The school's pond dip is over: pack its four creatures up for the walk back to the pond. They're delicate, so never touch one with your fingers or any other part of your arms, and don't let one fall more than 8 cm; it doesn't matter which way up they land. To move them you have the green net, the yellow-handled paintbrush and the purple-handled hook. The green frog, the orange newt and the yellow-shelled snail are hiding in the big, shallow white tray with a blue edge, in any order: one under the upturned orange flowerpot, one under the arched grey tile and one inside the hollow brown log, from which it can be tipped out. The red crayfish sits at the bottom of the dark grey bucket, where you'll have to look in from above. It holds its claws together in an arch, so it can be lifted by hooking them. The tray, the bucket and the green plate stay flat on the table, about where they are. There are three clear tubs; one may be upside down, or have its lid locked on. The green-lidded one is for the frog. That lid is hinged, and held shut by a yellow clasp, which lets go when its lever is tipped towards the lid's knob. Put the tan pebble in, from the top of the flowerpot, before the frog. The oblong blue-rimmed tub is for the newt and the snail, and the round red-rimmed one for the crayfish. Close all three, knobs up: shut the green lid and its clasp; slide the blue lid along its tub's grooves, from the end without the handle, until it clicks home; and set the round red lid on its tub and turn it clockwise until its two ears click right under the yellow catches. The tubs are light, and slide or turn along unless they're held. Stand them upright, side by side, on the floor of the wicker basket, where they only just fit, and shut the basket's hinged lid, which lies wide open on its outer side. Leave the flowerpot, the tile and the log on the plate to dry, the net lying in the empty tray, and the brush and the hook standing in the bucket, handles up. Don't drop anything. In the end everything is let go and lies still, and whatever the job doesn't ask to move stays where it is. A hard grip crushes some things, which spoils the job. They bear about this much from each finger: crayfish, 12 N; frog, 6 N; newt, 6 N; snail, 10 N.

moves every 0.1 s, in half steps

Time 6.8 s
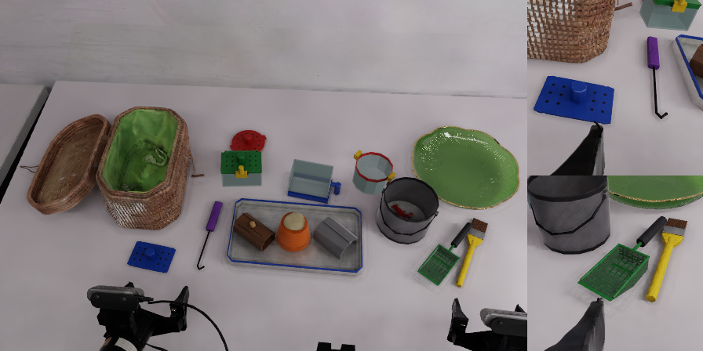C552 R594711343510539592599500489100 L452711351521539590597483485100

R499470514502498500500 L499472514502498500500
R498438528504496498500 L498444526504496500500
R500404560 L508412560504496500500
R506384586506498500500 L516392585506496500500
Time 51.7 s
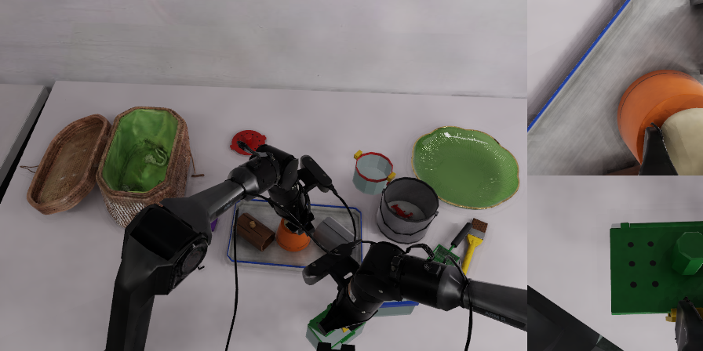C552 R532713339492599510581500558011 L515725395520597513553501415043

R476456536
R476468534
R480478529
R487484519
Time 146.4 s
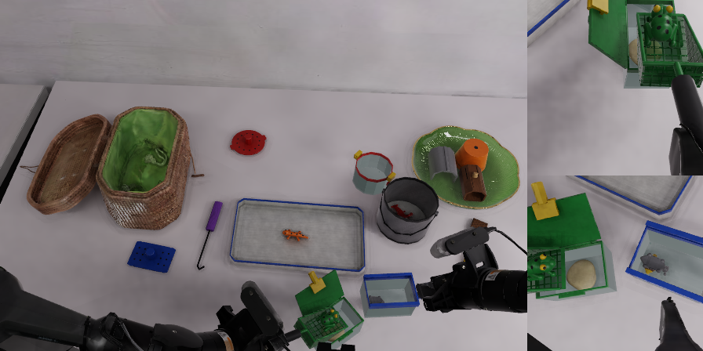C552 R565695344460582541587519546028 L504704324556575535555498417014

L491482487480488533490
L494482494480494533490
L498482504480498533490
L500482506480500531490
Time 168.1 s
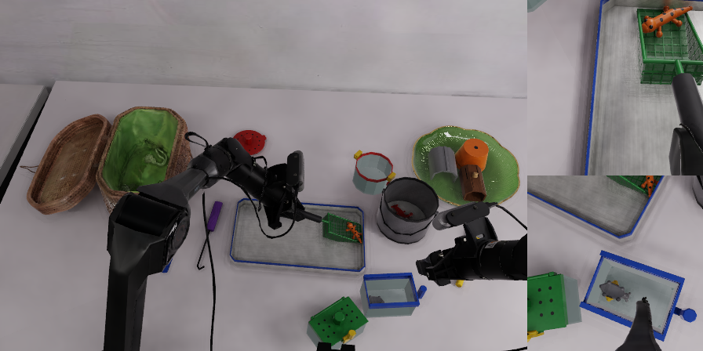C552 R571698359465584543590516542054 L518724399566575496495500400014

R530508562505508492500 L494508500499500490490
R532508562505506490516 L494502500499500488490
R537510568503506488516 L492498499501498488490
R542510581505508486508 L490498497501498484490
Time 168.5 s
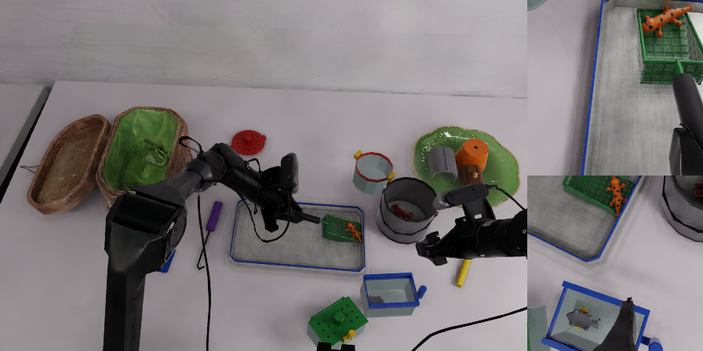C552 R575701370470585543591513538069 L517725399570571497497499400014

R534508562505506490500 L492496499501500488490
R534508562505506490515 L491486491503498490490
R537510568503508488515 L489480483503496492490
R540510579503508488508 L486474477503496490490
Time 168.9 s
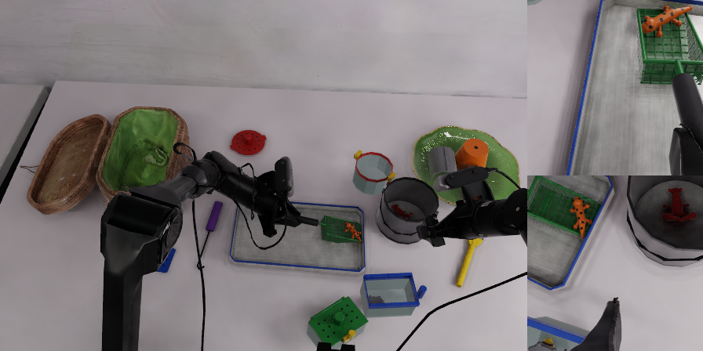C552 R580703381475586544593508536083 L516726396573568499501497400014

R532506560503508490500 L489474485505500492490
R534506560505508490515 L491472479508500493490
R537508568505508490515 L488468475508498493490
R539508577505510488509 L486468469508498493490
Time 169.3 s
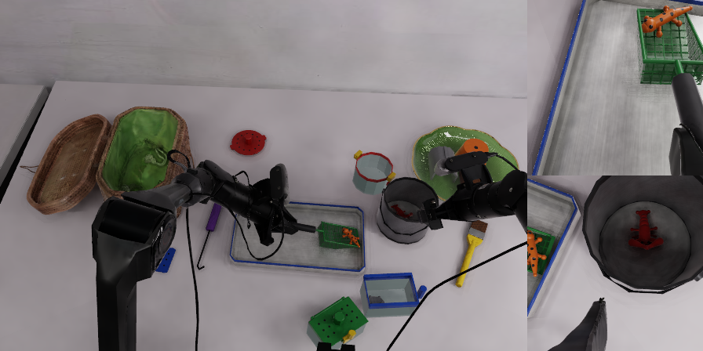C552 R584705391480587545594504533098 L514725392574568501505496400014

R532506560503508490500 L490470477508500493490
R522502535504506494500 L490470473510500495490
R513498513504504496500 L488468469510498495490
R508494505 L488468467508498495490
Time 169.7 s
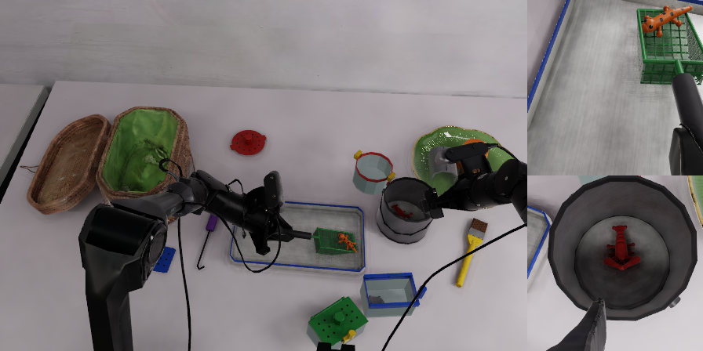C552 R587707397484587546595502531099 L511724386573568504509496400014

R506494506 L494472476508502493490
R506494506 L499472480508502493490
R506494506 L499474482508502495490
R504494504 L499474482508502495490
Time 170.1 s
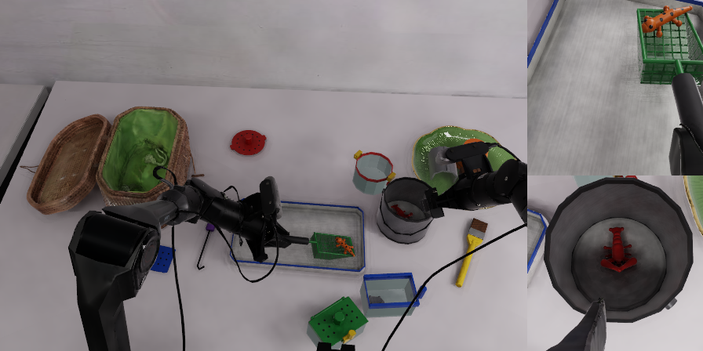C552 R588706397485587546595501530099 L510723383573568506511496401014

R502496502 L501474482508504495490
L501474482508504493490
L501474484508504493490
L501476484508504493490
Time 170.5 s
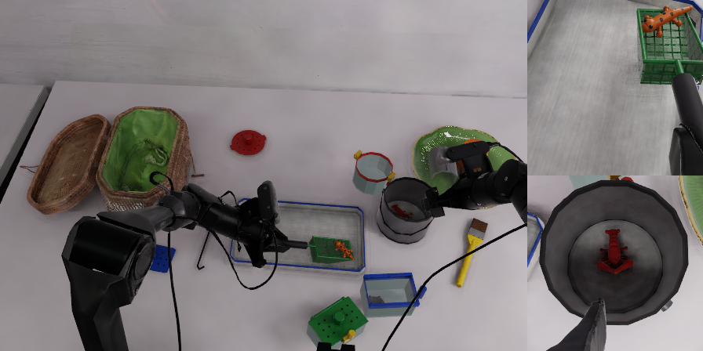C552 R588706397485587547596500529099 L509722380573568507513496401014

L501476490508504495490
L504476494510506495490
L504478498510506495490
L506480500508506495490
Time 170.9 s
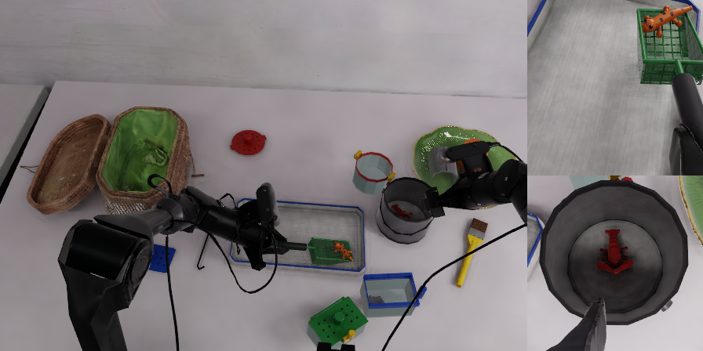C552 R588706397485587547596500529099 L509721379573568508513497401014

L506480500508506495490
L506478500508506493490
L504480500506506496490
L504486500504504496490
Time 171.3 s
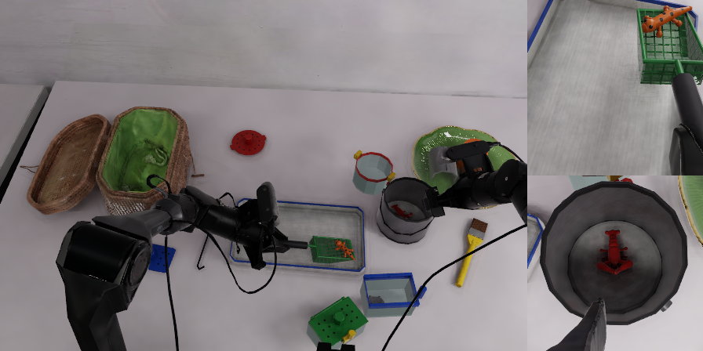C552 R588706397485587547596500529099 L509720379574567508512499401014

L502492500
L502494502
L500496502
L500496502
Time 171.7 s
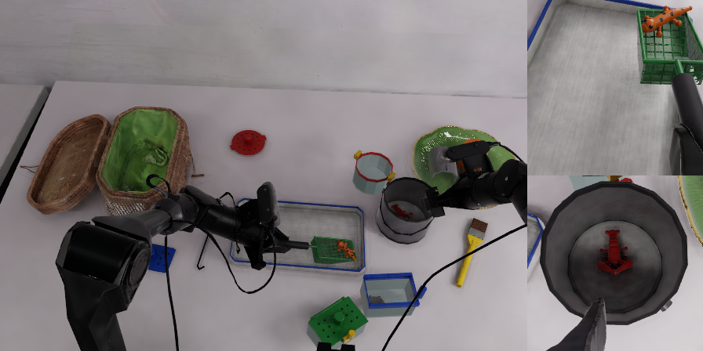C552 R588706397485587547596500529099 L510719378575566507510499401014

hold
hold
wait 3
L503476490
L506450478500502500490
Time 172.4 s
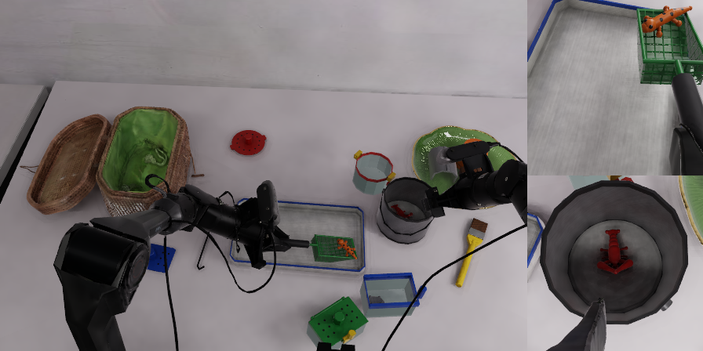C552 R588706397485587547596500529099 L510717378575566509511500401014

L513448455
L517460433498506502490
L519484425496506502490
L515502429496504502490
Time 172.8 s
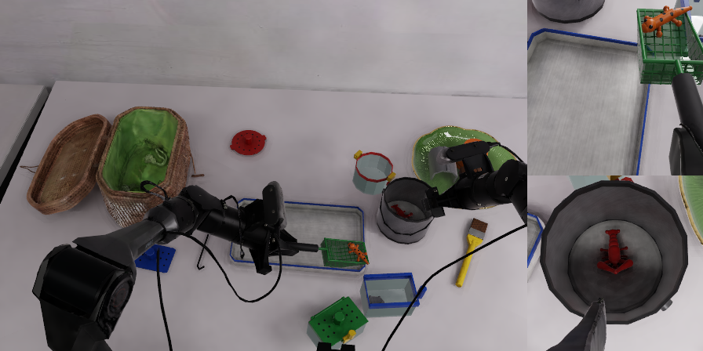C552 R588706397485587547596500529099 L513708369576564506508501400014

L512512441
L506512466
L504510474
L504510478
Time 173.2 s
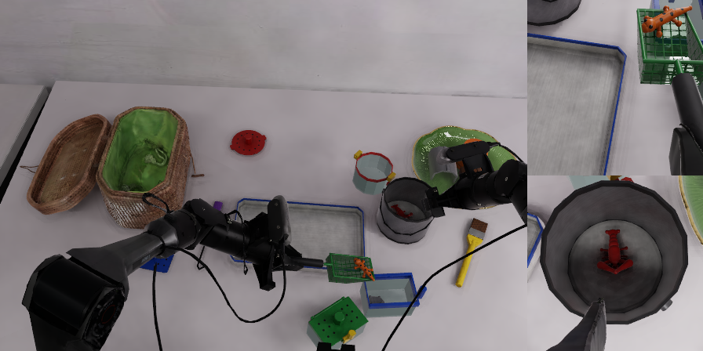C552 R588706397485587547596500529099 L515709362576564505506501400014

L504512476498498504490
L504512478
L503510480
L501510482
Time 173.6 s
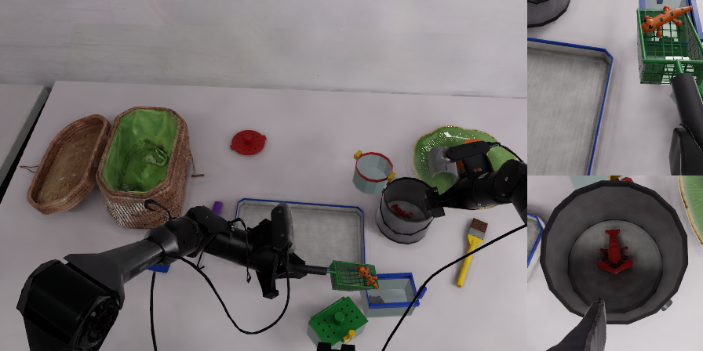C552 R588706397485587547596500529099 L516708358576565505506501400014

L501510482
L501512484
L499512490
L498512496
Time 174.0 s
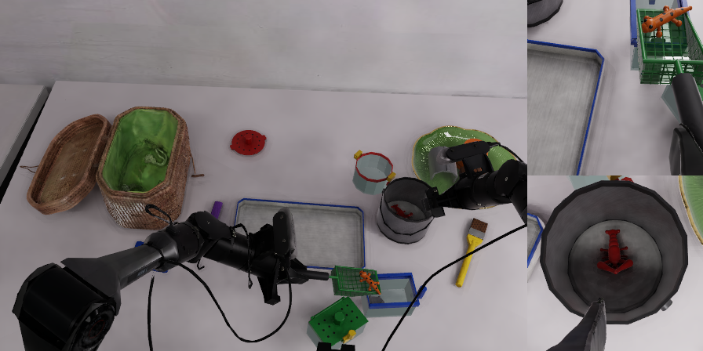C552 R588706397485587547596500529099 L517709356576565505506501400014

L498510498
L498510498
L498508498
L498506500
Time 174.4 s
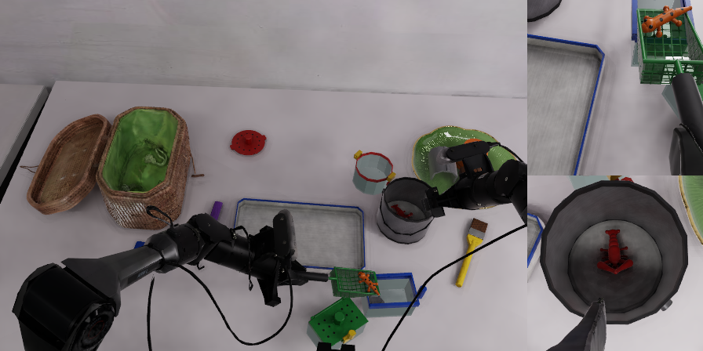C552 R588706397485587547596500529099 L516710356575566505507500400014

hold
hold
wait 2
L506492500499502508490
L512486499497502518490
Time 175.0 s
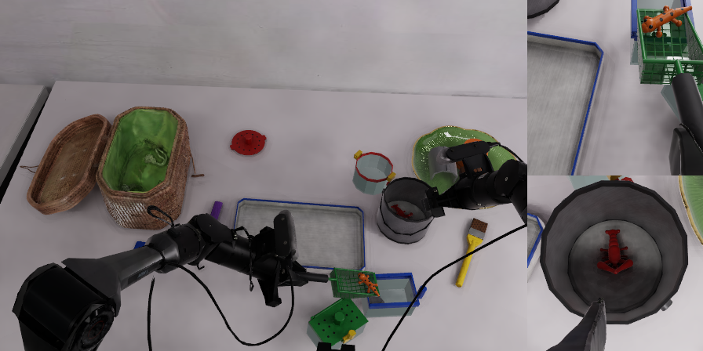C552 R588706397485587547596500529099 L517709356574567505507499400014

L518476501498502526490
L520474501498500532490
L520474501496498534490
L520478497495496536490
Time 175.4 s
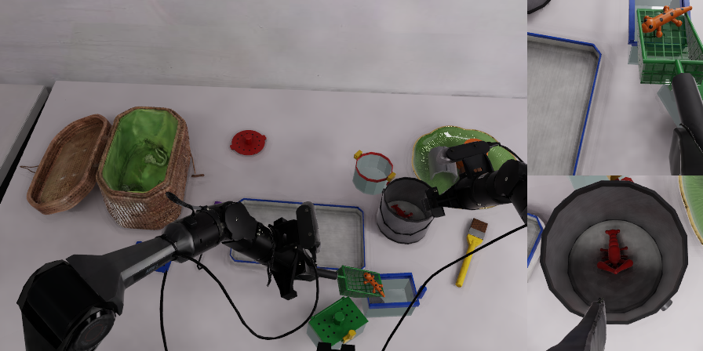C552 R588706397485587547596500529099 L521704355563578504507499400014

L520480495495494536490
L520482497496492534490
L520482499496490534490
L520480501498490532490
